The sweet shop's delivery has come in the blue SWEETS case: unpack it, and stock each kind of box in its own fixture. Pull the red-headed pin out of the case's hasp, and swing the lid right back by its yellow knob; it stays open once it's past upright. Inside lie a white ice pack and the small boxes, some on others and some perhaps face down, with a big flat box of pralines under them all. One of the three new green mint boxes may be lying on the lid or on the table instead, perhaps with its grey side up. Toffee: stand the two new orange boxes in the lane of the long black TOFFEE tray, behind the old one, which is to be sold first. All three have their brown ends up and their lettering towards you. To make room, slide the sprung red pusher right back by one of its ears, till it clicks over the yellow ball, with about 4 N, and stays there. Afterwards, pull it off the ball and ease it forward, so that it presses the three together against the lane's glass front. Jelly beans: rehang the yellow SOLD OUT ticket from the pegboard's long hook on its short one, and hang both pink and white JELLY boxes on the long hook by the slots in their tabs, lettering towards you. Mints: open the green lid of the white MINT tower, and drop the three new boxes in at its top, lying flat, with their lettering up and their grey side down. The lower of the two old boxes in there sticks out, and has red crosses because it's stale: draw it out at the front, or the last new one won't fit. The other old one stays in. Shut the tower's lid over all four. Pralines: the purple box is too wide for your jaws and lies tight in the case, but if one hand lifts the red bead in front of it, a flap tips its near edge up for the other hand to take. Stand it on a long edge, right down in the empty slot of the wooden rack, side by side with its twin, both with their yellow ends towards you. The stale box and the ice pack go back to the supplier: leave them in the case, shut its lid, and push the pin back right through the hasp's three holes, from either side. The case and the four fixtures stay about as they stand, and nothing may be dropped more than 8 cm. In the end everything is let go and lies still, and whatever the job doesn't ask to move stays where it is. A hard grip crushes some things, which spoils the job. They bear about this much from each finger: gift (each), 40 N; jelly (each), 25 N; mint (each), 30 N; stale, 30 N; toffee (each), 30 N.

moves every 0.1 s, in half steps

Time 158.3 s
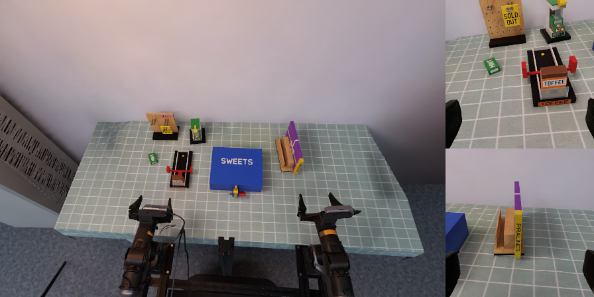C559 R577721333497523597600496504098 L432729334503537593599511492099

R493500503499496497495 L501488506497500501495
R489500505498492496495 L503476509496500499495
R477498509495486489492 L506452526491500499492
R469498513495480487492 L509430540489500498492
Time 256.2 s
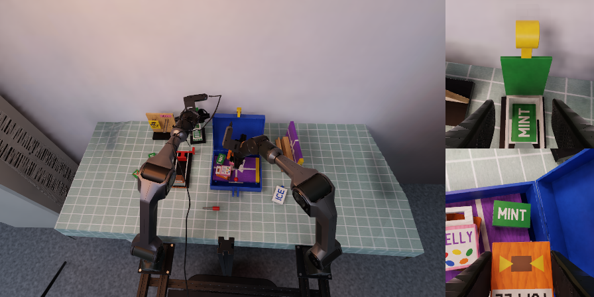C559 R503741386463588531522476595044 L462728429495578562599498511043

R497496486517464468500 L502478482
R496496485515462467500 L502494489
R497498486517462465500 L503502492
R497498486517462465500 L503504495
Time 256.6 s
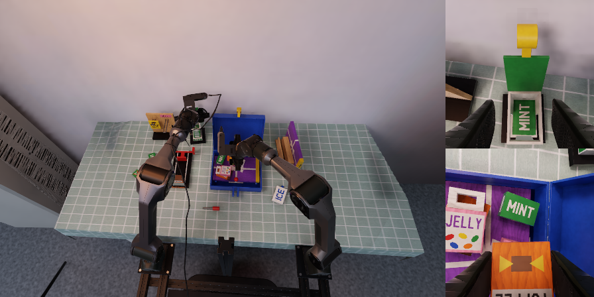C559 R503739384472590532498466594044 L462726428494578562599499511043

R497502486517462465500 L503504495
R497502486517462465500 L502502497
R497502486517462465500 L502502497
R496504488517464465500
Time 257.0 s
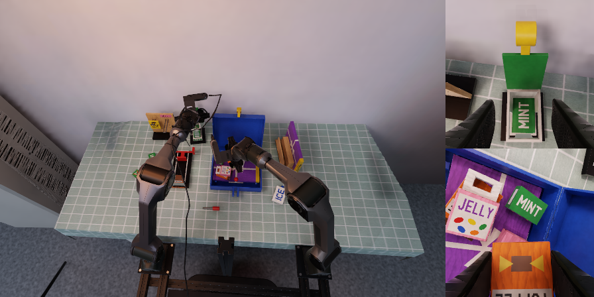C559 R502739382482592536472460587044 L463726427494579561599499511043

R496504488517464465500
R496504488517464465500
R496506488517462465500
R497506486517462465500
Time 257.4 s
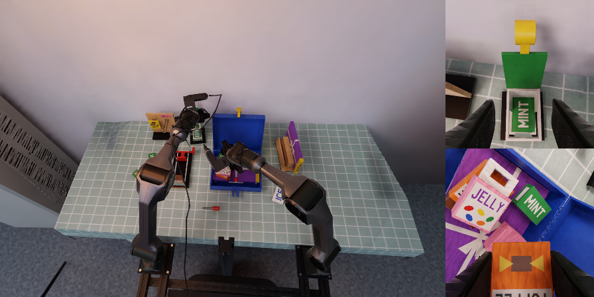C559 R501738380489591541452459578044 L463726427494579561599499511043

R497508486515462464500
R499510484515462464500
R502514482513464463500
R502516482513464463500
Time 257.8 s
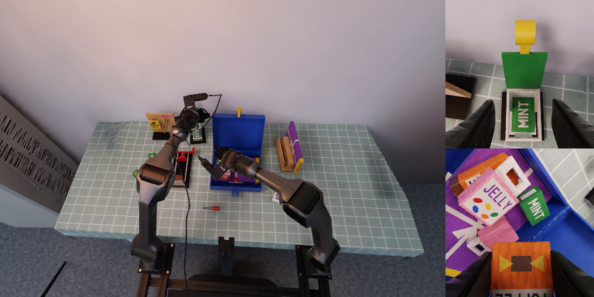C559 R500737378495588548431462562044 L463726427494579561599499511043

R504516481514464461500
R502514480514462461500
R502514480514462461500 L503500488497500498520
R501512481514462461500 L510500475493500495520
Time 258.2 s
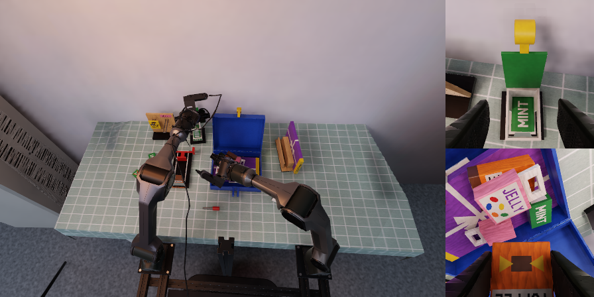C559 R499738375501583556413473541044 L463726427495579561599498511057

R502512482515466464500 L521498449490498490511
R502510482513468467500 L528500427485498487500
R506510485511474474500 L527502429484498489500
R505510486510476475500 L527502426483496486500
